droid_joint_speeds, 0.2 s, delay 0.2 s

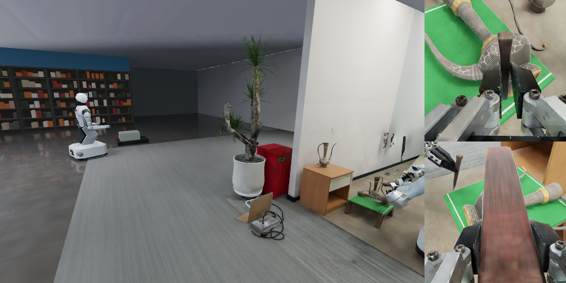R joints -112 18 56 98 46 10 -56, 352 -314 361, 38 78 -50, 90 -44 1, 40. L joints 30 -53 53 -124 -71 20 -51, 351 -98 306, 57 -54 -63, -58 -80 16, 10. Camera -285 2298 1271, 83 -50 -24, -51 -86 0

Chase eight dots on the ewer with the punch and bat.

[0.85, -0.08, -1.26, -0.13, -0.26, 0.49, -0.04, 1.00, -0.14, -0.24, -0.39, 0.10, -1.10, 0.30, -0.74, 1.00]
